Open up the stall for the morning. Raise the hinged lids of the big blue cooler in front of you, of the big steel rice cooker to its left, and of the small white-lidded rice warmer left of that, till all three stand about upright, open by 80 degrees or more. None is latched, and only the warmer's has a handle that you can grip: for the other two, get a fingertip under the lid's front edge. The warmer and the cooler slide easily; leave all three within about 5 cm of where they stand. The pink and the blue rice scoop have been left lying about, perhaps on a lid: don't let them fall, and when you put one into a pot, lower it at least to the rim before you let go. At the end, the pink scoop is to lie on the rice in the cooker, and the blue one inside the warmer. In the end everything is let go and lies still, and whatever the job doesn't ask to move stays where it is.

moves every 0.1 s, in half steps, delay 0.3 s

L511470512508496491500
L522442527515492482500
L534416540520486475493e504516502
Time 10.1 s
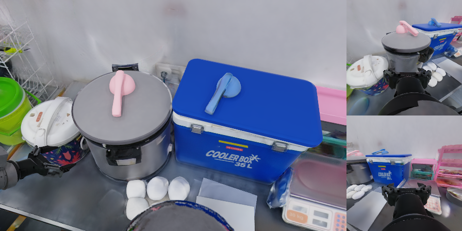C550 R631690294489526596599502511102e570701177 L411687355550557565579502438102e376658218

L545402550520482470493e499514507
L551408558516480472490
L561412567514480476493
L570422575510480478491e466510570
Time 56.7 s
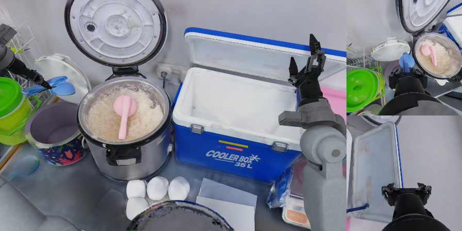C550 R595596403501464593500407464103e608691276 L380665412523592530586496449028e395583307

R538482616514508501500 L473622492491500508490
R533496603512506500500 L492622493
R530506589507506501500 L500622491
R518510552 L502622492
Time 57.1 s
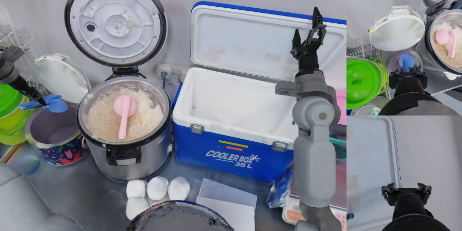C550 R602587424507452587497412452103e602684290 L370688412514597521586498450028e396593318

R508510523 L502622492
R502502503e516490496 L503608494
Re518490495 L502596492
L500572496
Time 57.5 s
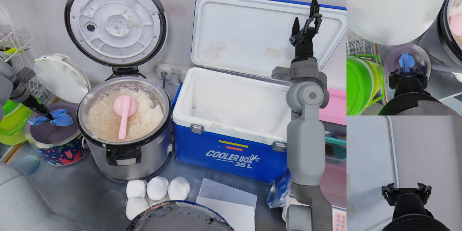C550 R605588435509449586496414449103e598679297 L369712411514597521586498450028e393602322

L497558495
L496532498
L498514497
L499504498500500500525
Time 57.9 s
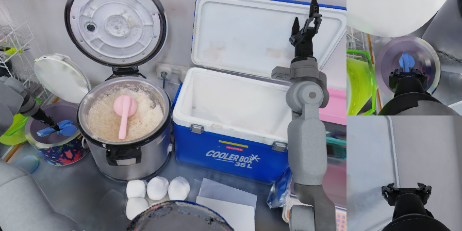C550 R605588435509449586495414449103e600678296 L370727411515597520586497449028e392609325

L498504497500500500525
L500504496500500500522
L498502497500500500507
hold
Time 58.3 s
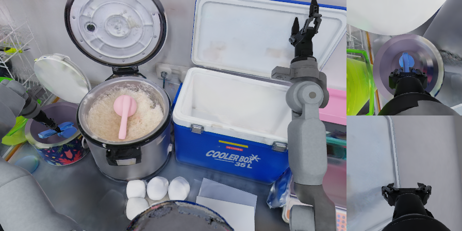C550 R605588435509449586496414449103e600678296 L370728411515597520586498449045e392611326

hold
hold
hold
hold
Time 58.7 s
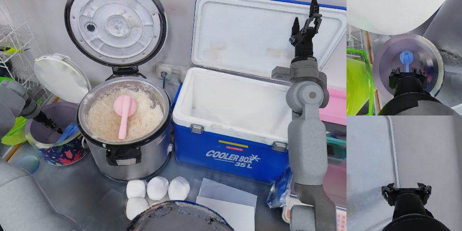C550 R605588435509449586496414449103e600678296 L370728411515597520586498449051e392610325

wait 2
R497516479 L498474497
R496532456 L496446493
R491548436 L496420493
R487550425 L496412493
R487550420 L498398497
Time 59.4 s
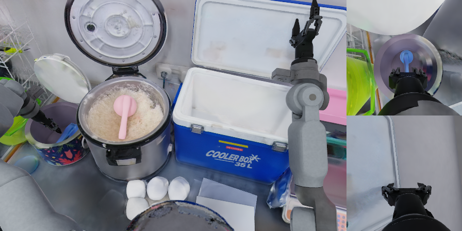C550 R605591431509449586495414449103e601682292 L369723410515597520586498449051e392607324

R487550420 L498392497
R488542431 L501392486
R489536444 L499396470
R491518468 L503418464
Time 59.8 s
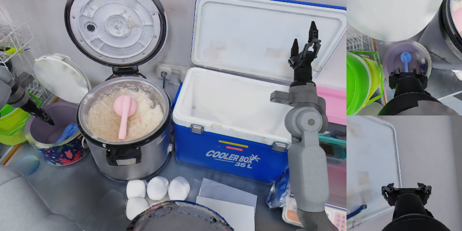C550 R604601417509449586495414449103e604692280 L368704408515597520586497449051e392597318

R495504487 L504438466
R497496495 L502472478e515472489
L503492494e515488503
hold
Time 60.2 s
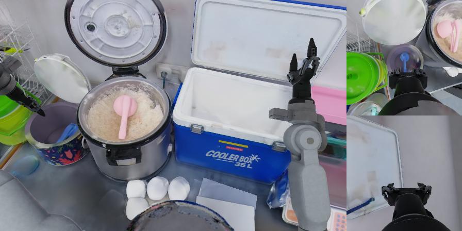C550 R603606410509449586495414450103e605697272 L368685402515597521586498449051e394587311

hold
hold
hold
hold
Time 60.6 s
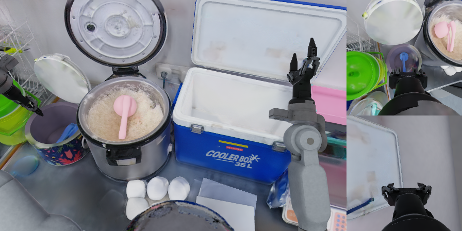C550 R602606410509449586496414449103e605697272 L368685401515597521586497449052e395585310

hold
hold
hold
hold
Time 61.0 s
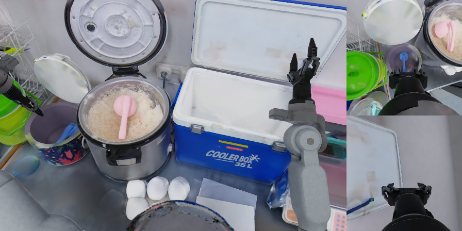C550 R602606410509449586496414449103e605697272 L368685401515597520586498449052e395585310

hold
hold
hold
hold
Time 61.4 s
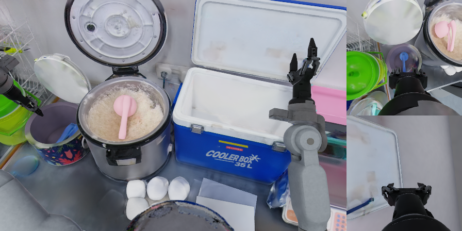C550 R602606410509449586496414449103e605697272 L368685401515597520586498449052e395585310

hold
hold
hold
hold
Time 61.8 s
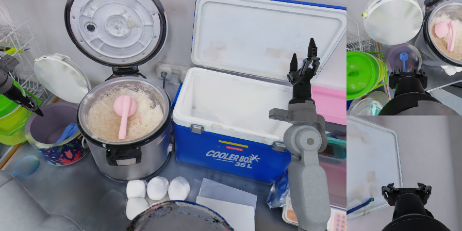C550 R602606410509449586496414449103e605697272 L368685401515597520586498449052e395585310

done
